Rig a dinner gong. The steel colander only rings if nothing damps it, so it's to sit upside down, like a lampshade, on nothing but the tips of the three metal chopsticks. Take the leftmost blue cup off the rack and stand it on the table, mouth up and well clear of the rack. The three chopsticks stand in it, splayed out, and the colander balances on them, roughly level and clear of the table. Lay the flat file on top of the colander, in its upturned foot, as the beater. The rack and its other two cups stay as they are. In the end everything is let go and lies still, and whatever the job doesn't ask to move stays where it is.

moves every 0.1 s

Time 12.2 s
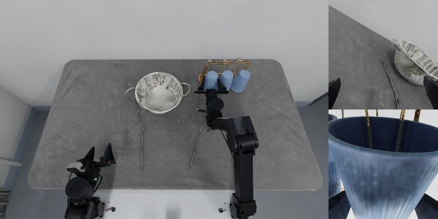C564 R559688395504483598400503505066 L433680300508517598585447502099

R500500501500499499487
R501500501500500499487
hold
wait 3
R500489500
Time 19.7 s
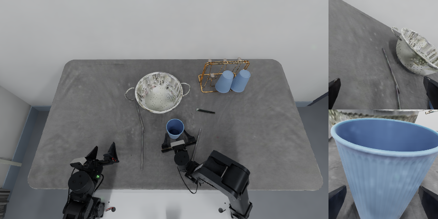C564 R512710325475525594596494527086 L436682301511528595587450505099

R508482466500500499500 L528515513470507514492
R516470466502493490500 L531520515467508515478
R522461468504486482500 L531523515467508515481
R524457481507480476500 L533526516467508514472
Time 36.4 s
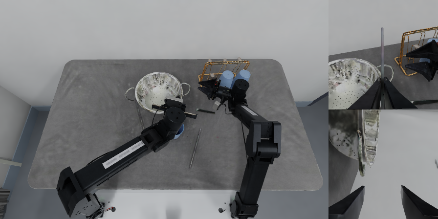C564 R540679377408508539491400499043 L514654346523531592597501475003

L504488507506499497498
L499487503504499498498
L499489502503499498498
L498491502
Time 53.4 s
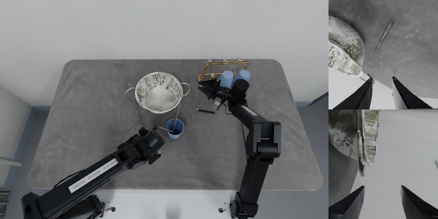C564 R540680377408508539491400499043 L470679316487575565424535445023

L468531542487517505505
L476537544486519507505
L494545542485520511505
L508549540486521515500
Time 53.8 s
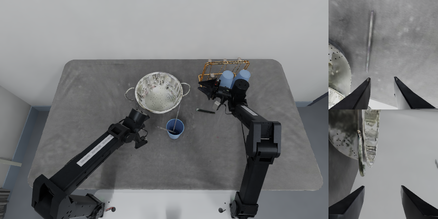C564 R540680377408508539491400499043 L462695332490586550412516456028

L516540530490517513500
L515531522492513512500
L509514512497507507500
L502505502499504503500
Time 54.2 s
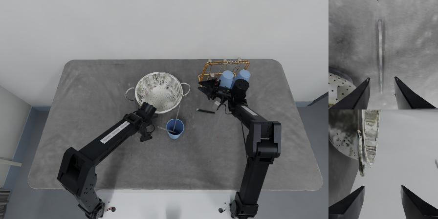C564 R540680377408508539491400499043 L467706339487589544405502468028

L498499500
L498499500
L498499500
L498499500
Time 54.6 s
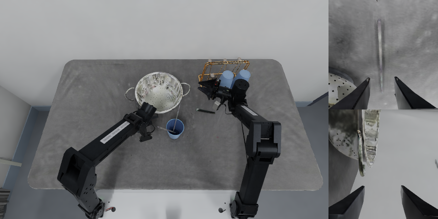C564 R540680377408508539491400499043 L467706339487589544405502469028

L498500500
hold
hold
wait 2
L499509496
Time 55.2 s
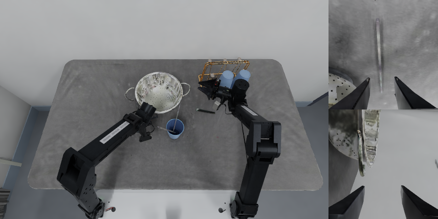C564 R540680377408508539491400499043 L467706339487589544405501469028

L498518493
L499514495
L503512502
L506513505501499500500
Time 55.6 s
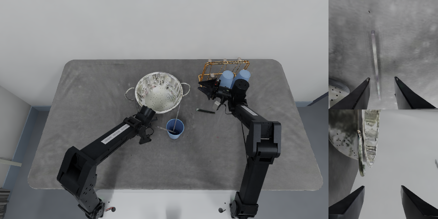C564 R540680377408508539491400499043 L466711338487589545405501469028

L505516504
L504513503499498500500
L503510504
L503509503
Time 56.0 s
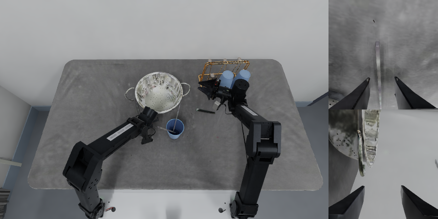C564 R540680377408508539491400499043 L467716339486589543405500468028

L503505503
L503506502
L502507501
L502508501
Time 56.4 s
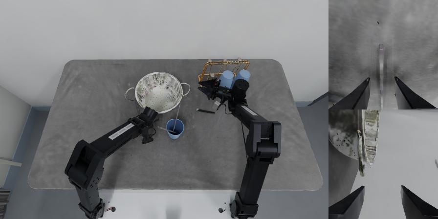C564 R540680377408508539491400499043 L468718340486589544405501468028

L501507500500499500472
L501505499500499500472
L501503499500500500484
L501503499
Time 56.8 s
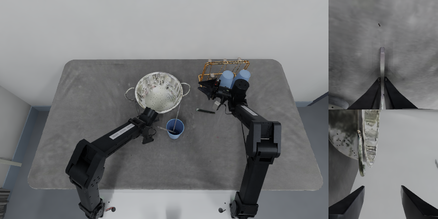C564 R540680377408508539491400499043 L468718340486588545406501467003

L501503498
L501503498
L501503498
L500502498
L500502498
L500502499
L501502499
L501502499
L501502499
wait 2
L496490492
L492480485
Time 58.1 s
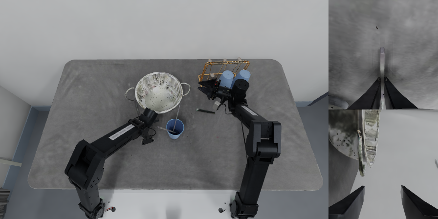C564 R540680377408508539491400499043 L467718339486588545405501467004

L488468474498499497498
L487458470499497494498
L494458464497495488498
L500462460494493484498
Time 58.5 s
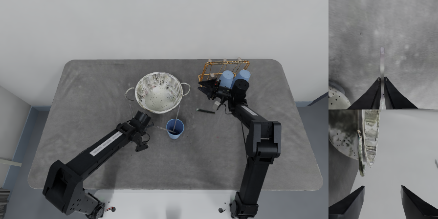C564 R540680377408508539491400499043 L464705325494592539407509464004

L512464460491491480498
L520463462489490478498
L527460469488488477498
L530457474488487477498
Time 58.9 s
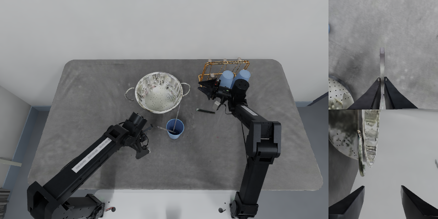C564 R540680377408508539491400499043 L473692311515596525417526451004

L531455477488487479498
L532453479488487480498
L532452482488487481498
L531452483488488481498
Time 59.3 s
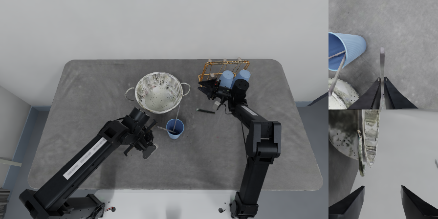C564 R540680377408508539491400499043 L486676304536592514434535434004

L531452484488488482498
L531452485488489483498
L533453488488489484498
L535453489487489484498
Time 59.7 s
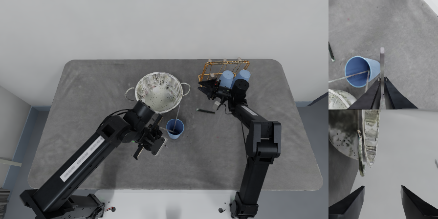C564 R540680377408508539491400499043 L499660299553585505450536421004

L539457494488490484498
L542460499488491483498
L545472510490492485498
L547480519492493487498
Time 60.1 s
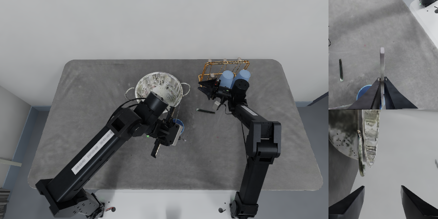C564 R540680377408508539491400499043 L513650300565576499463531412004

L538489522496495491498
L528493521498497494498
L514492513501498496498
L504492505501499497498
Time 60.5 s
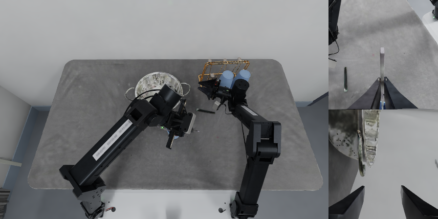C564 R540680377408508539491400499043 L525651307569572497469527409004

L500490502502499497498
L500490502503499497498
L500490502503499497498
L500490502503499497498
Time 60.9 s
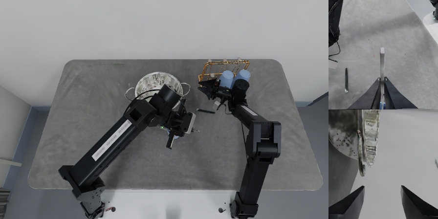C564 R540680377408508539491400499043 L525650307571571498469528409004

L500492502
L500496501
L499498501
L499498501
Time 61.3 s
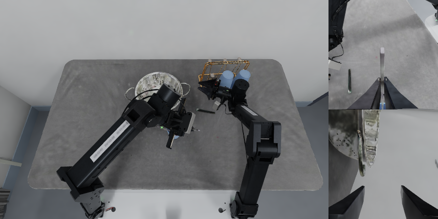C564 R540680377408508539491400499043 L525648307572570499470530409004

hold
hold
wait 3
L499509503
L497518505
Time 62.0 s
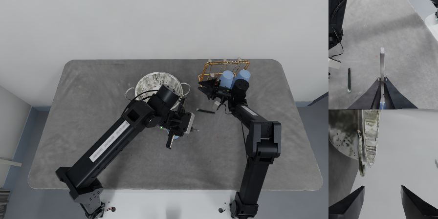C564 R540680377408508539491400499043 L524651308571570500471529409004

L496528508
L497532509
L498533509
L498532509
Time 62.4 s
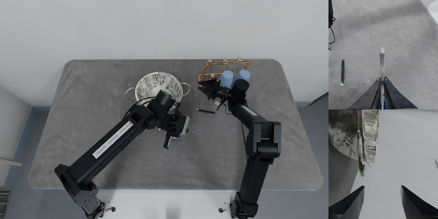C564 R540680377408508539491400499043 L522665311570571500471528408004

L498528508
L499523507
L500518505
L501510502
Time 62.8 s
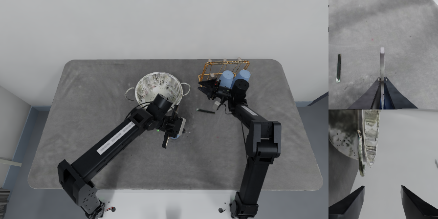C564 R540680377408508539491400499043 L520674314571571501472529409004

L501508501
L501509501
L500510502
L500509501
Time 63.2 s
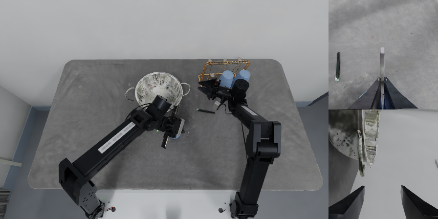C564 R540680377408508539491400499043 L520677315571570501472530409004

L501509501
L501506499
L501506499
L501507500
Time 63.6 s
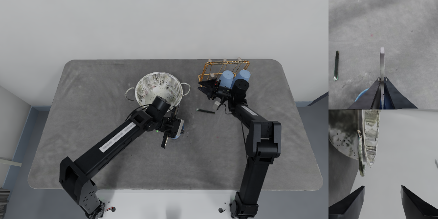C564 R540680377408508539491400499043 L520679315571570501472530409004

L501508500
L501506500499502500522
L502503499499502500522
L501501498499501500515
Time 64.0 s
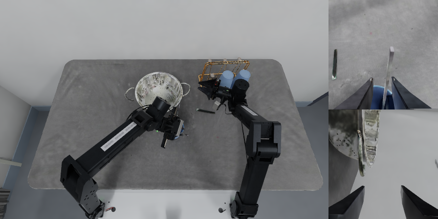C564 R540680377408508539491400499043 L519681315571571501471530409022

L501499498
L502500498
L502500498
L501499498
L501499498
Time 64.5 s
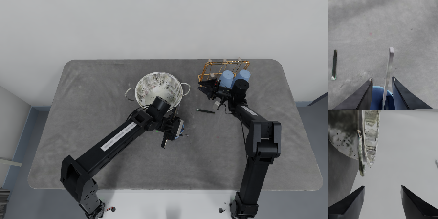C564 R540680377408508539491400499043 L519681315571570500471529409023

hold
hold
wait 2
L493493500
L486486501
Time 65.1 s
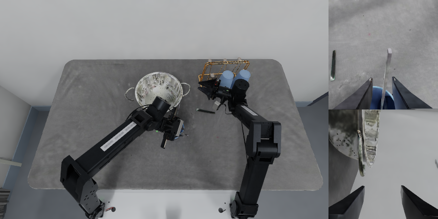C564 R540680377408508539491400499043 L518680315571571499470529409023

L470473502
L459464501502500499500
L447462502511499496500
L441464504519499494500
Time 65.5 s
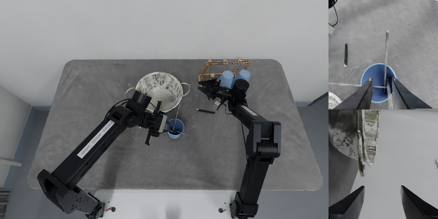C564 R540680377408508539491400499043 L502667316573568506474537411023

L438475514529498492505
L438486523537497490505
L441499534540497490507
L444503541542498491506
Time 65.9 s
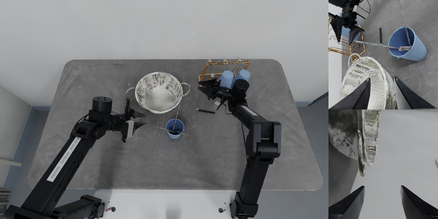C564 R540680377408508539491400499043 L478664325579550536484573433029

L448509545540500493507
L449511546538500494505
L451514546535501495507
L452516546532501496506
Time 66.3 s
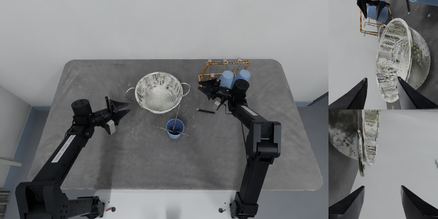C564 R540680377408508539491400499043 L458671343582523553492595470036

L453518545529502498507
L453520544526502498505
L462516536518501499500
L470512528511500500500
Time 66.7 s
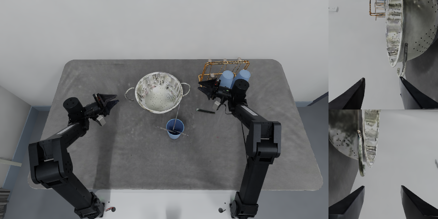C564 R540680377408508539491400499043 L442680358583507555494600497041

L485504514505500500500
L493502505
hold
L498501501
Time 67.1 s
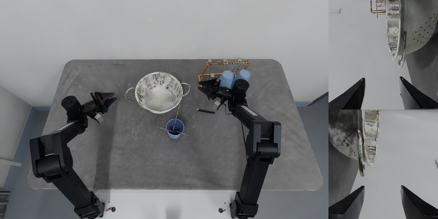C564 R540680377408508539491400499043 L439680360584505554494600500041

L498501501
L498501501
L498501501
L499501501
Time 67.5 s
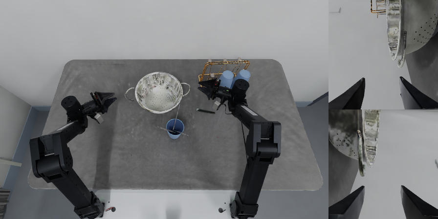C564 R540680377408508539491400499043 L439680360584505555494600500041

L499501501
hold
hold
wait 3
R495509499499499500500 L506509502
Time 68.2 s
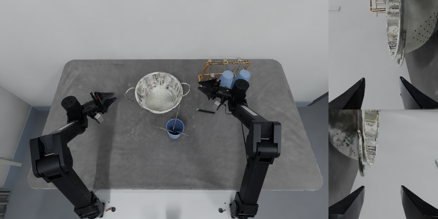C564 R540680377408508538491400499043 L439681361583505556494600500041

R489517498499497501500 L512517505500501500500
R483521500499497501500 L518520507
R481518500499497500500 L518516508500502500500
R484512501500497500500 L516511508
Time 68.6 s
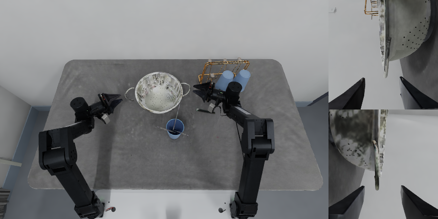C564 R535686377407508535491400500043 L444688363584506554494600498041

R486506503 L513505508
R489504504 L511501508
R490502504 L510499508
R492501504 L508499506
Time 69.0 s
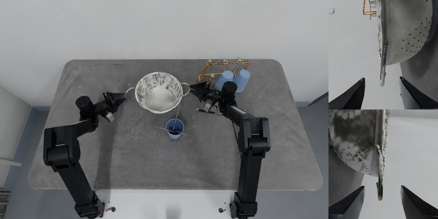C564 R530688378406508533491400499043 L449689365584506554494600499041

R494501503 L506500504
R495501504 L506500505
R494501504 L507500505
R493502503 L508499505
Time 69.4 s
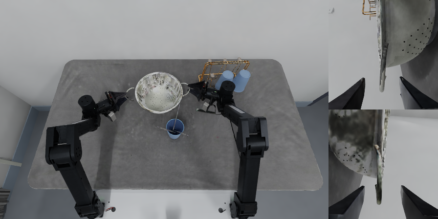C564 R528688379406508534491400498043 L451690367584506554494600499041

R495502502 L506499504
R497502501499501500460 L503499503500500500460
R499502501499501500460 L501500502500500500460
R500502501499501500472 L500500501500500500473
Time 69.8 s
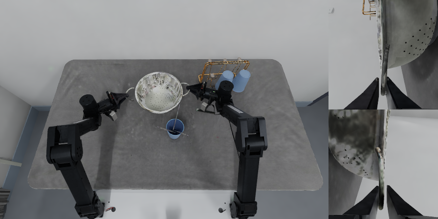C564 R526688379406508534491400499007 L452690367584506554494600499007

R500501501499500500492 L501500501500500500493
L501499501500500500495
L501499501500500500495
L501499501500500500495
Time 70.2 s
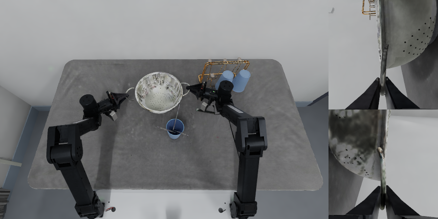C564 R527688379406508534491400500005 L452690368584506554494600499006

L501499500
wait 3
R499486502 L499486502
R498472504 L498472504
R498454502494502503496 L497454508494502496495
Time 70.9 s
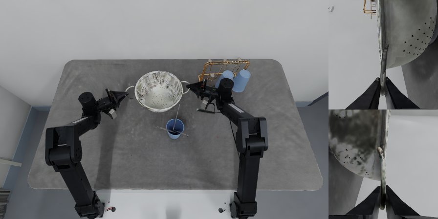C564 R527684380406509534491400503005 L452685369584507554495600496006

R498441500488504506496 L496441510489503492495
R499440495479506510496 L497444508479504487495
R499445491473507512496 L497451505473504484495
R501454488470507514496 L499460503469504483495
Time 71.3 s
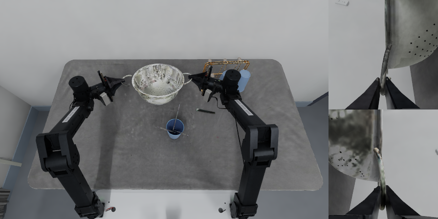C564 R527666380408509539501403524005 L452666373586505550507597478006

R501460486469507515496 L499462501468504483495
R502466485469507515496 L500467499468504484495
R502468484469507516496 L501470498468505484495
R503471484469507516496 L502474496467504485495
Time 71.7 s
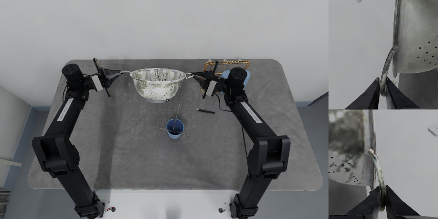C564 R528653374411509545523424561005 L452652375590505544525576441007

R504473484469506517496 L503478496467504485495
R504476483469506518496 L503482495467503486495
R504478482469506519496 L504483494468502486494
R504479482469506520496 L504484493469501487494
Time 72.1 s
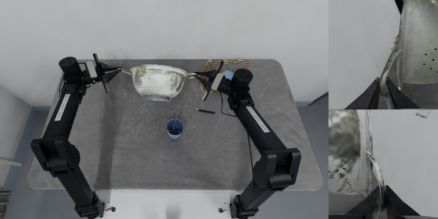C564 R529646368413509549541457580006 L454646374591506540535540415007

R504480483470505520496 L504484492469500487494
R505481483470504520496 L504483490470500487494
R505483483470504520496 L504483488470500487494
R506484483470503520496 L504486486469500488494
